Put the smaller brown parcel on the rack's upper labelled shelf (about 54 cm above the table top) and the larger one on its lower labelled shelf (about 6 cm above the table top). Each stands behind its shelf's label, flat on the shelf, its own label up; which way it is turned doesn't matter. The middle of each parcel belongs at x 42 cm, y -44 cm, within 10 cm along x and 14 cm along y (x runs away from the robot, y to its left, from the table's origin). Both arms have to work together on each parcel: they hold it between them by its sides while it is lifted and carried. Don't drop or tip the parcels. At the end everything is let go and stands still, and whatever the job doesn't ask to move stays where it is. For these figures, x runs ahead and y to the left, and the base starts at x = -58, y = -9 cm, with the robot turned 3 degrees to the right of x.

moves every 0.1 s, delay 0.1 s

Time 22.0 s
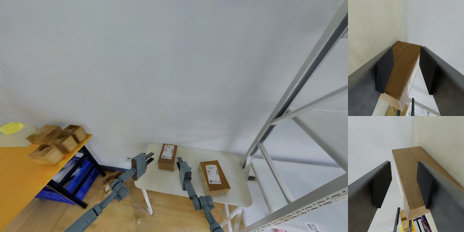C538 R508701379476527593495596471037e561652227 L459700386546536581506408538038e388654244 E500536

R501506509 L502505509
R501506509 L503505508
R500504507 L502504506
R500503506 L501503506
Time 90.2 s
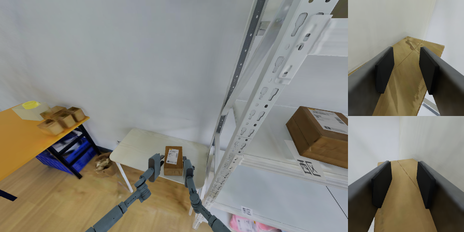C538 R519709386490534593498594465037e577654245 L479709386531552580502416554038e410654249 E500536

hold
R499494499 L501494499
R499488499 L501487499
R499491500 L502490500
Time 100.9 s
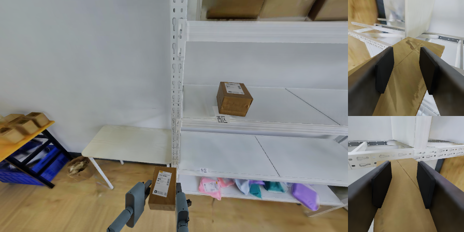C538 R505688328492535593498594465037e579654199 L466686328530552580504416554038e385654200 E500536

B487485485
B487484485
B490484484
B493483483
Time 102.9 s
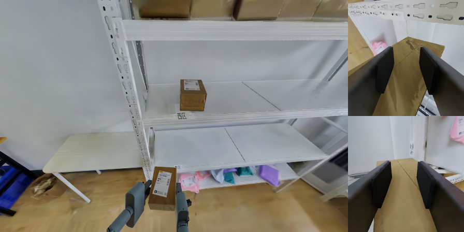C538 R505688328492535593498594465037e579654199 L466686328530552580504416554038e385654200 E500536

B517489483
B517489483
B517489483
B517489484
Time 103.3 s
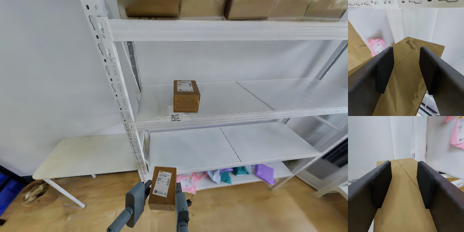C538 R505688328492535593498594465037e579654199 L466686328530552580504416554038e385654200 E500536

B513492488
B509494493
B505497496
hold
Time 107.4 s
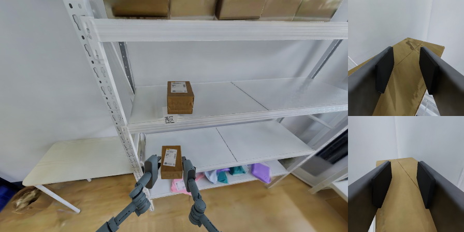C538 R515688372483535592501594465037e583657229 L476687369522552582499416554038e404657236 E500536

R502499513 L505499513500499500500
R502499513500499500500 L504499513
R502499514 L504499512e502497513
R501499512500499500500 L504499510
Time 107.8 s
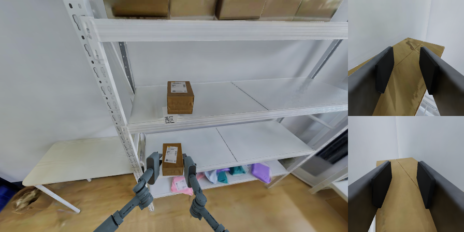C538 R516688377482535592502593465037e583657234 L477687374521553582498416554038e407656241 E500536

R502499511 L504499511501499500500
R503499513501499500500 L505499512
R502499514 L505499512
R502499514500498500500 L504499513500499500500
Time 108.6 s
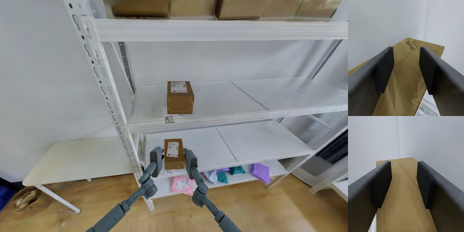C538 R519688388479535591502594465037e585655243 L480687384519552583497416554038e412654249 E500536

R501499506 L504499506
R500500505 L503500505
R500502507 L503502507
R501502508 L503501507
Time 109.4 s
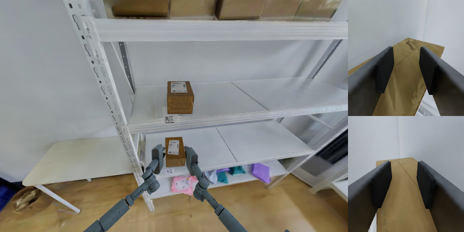C538 R520690394478536591503593464037e585654248 L481689389518552583496416554038e415652253 E500536

R499504502 L501505501
R499503501 L501504502
R499503501 L502502501
R499503501 L501502500
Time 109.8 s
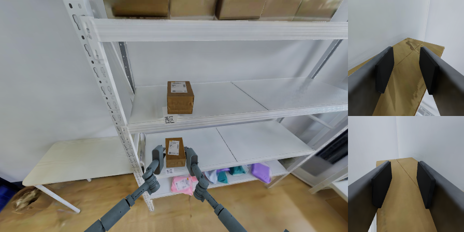C538 R520692394478536591503593464037e584654248 L481691390518552583496416554038e415652254 E500536

R499502500 L501503500
R499502500 L501503500
R499502500 L501502500
R499502500 L501502500
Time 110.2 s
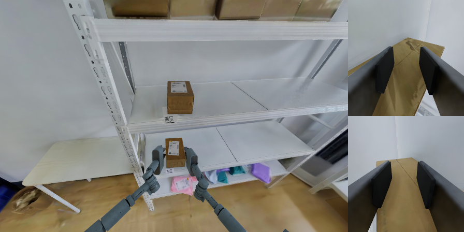C538 R520693395478536591503593464037e584654248 L481692390518552583496416554038e415652254 E500536

R499503500 L501502500
R499503500 L501503500
R499502499 L502503500
R499502499 L501502500
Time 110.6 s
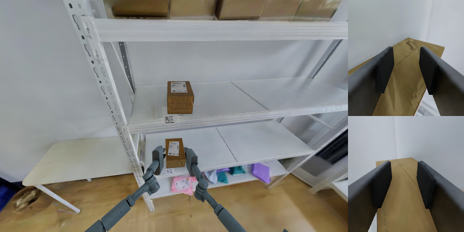C538 R520694395478535591503593464037e583654248 L481693390518552583496416554038e416652253 E500536

R499503500 L501502499
R499503500 L501503499e506500496
R499502500 L501503500e506500496
R499502500 L502502500
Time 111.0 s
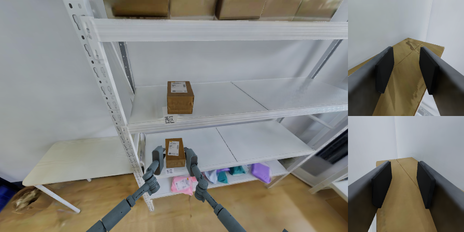C538 R520694395478535591503594465037e583654249 L481693391518552584495416553038e417652253 E500536

hold
hold
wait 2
R505499500 L495500499
R511499501 L490500498
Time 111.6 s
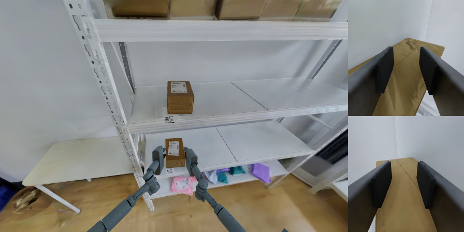C538 R520694395478534591503594465037e584654249 L481693391518552584495416553038e417652253 E500536

R514499501 L488500498
R514499501 L487499499
R509500501 L491500499
R506500500 L495500498
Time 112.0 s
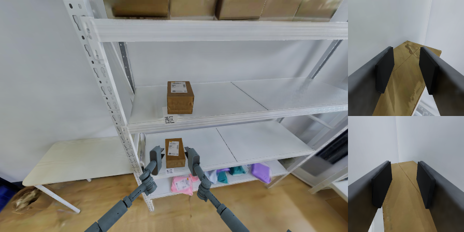C538 R523693396476534591502594465037e586654248 L477693390519551584494416553038e414653252 E500536

R506499498 L494500497
R505499496 L496499495
R504499494 L498499493
R503498490 L500499490
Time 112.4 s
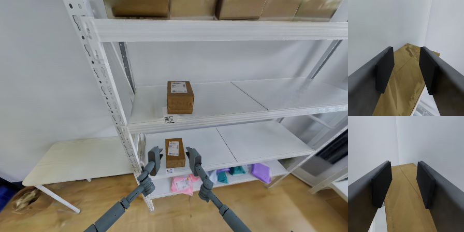C538 R525693395476534591502594466037e589655247 L475692389519551584494416553038e412653250 E500536

R502498487 L501499487
R501498486 L501498486
R501498487 L501498486
R502498486 L502498485
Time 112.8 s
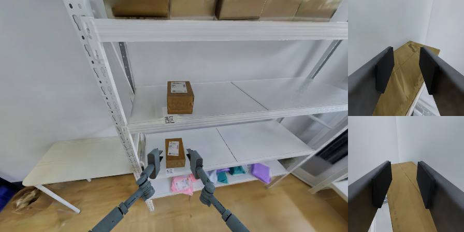C538 R526692389476534591502594466037e591656243 L476691383519552583494416553038e411655246 E500536

R502498486 L502499485
R501499489 L501499488
R501499489 L501499489
R502498487 L501498487
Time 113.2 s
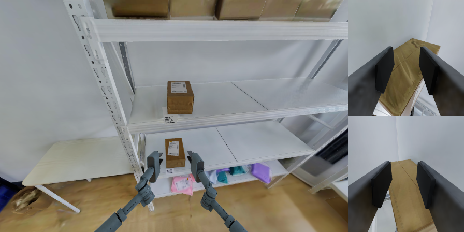C538 R527691384476534591502594466037e594657238 L476690378519552583494416553038e411656241 E500536

R502498485 L502498486
R501498486 L502498486
R501498486 L501498485
R501498486 L501498485
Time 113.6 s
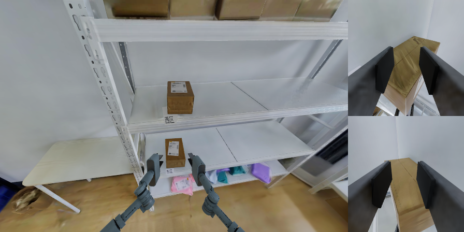C538 R528689378476534591502594466037e596657234 L477689372519552584494416553037e410657236 E500536

R501498489 L501499488
R502497489500500500540 L501498489500500500540
R502496489500500500540 L501496489500500500540
R501497490500499500535 L502497490500500501535
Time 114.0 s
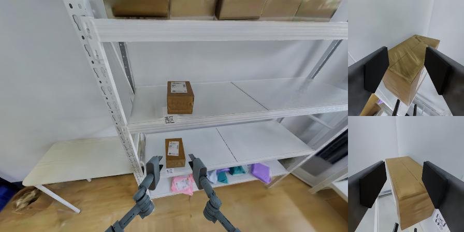C538 R528688373477534591502594466063e598658230 L477688367519552584494416553064e410657232 E500536

R501495490500499500514 L501495490500500501514
R502492490 L501492490e494501496
R501493493 L501493492e494501498
R501493494 L501493493
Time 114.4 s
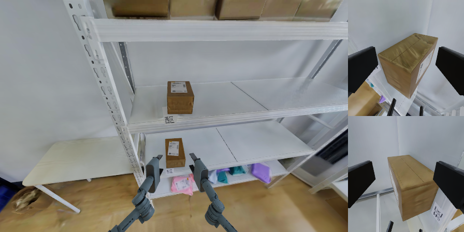C538 R529685369476534591503594466088e601658227 L477685363518552584495416553089e409658229 E500536

R501490492 L501490492
R501489492 L502489491
R501489491 L502489491
R501492494 L501492494
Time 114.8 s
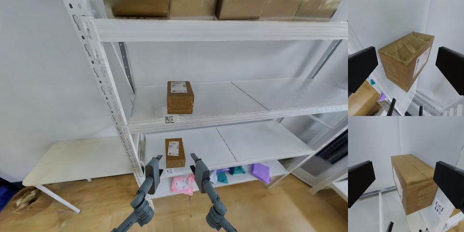C538 R529681366476534591503594466088e603657225 L478681360518552584495416553089e409658228 E500536

R500497498 L501497497e494500502
Le494500503
hold
hold
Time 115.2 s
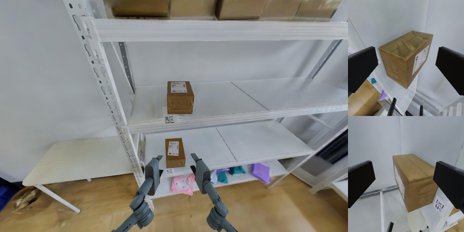C538 R530680365476534591503594466088e604657224 L478680358518552584495416553089e408658227 E500536

hold
hold
hold
hold
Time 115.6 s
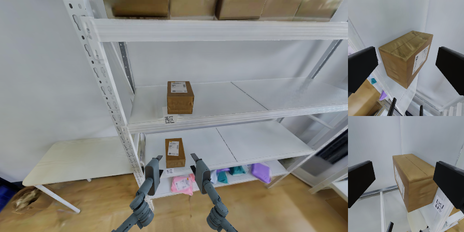C538 R530680365476534591503594466088e604657224 L478680358519552584495416553089e408658227 E500536

hold
hold
hold
hold
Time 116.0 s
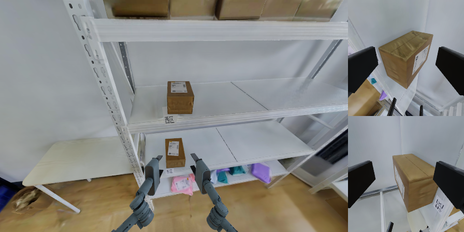C538 R530680365476534591503594466088e604657224 L478680358519552584495416553089e408658227 E500536

hold
hold
hold
hold
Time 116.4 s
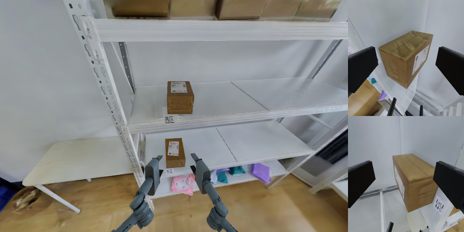C538 R530680365476534591503594466088e604657224 L478680358519552584495416553089e408658227 E500536

done
